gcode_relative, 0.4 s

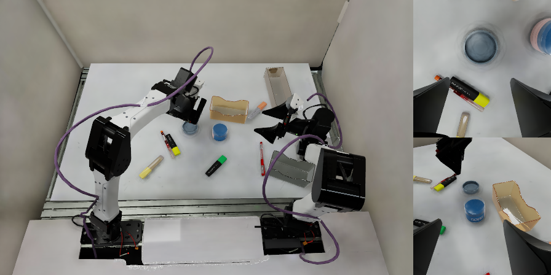R 333 -219 191, 45 89 -1, 89 -45 -2, 81. L 404 53 115, 43 -22 -88, -45 -89 0, 80. Camera -179 -1 951, 51 -2 -86, -3 -100 1

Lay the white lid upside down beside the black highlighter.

T1 G91 G1 X0.0 Y0.0 Z0.0 A0.0 B0.0 C0.0 S81.8
T2 G91 G1 X-0.3 Y-0.2 Z-0.3 A0.0 B0.0 C0.0 S81.8
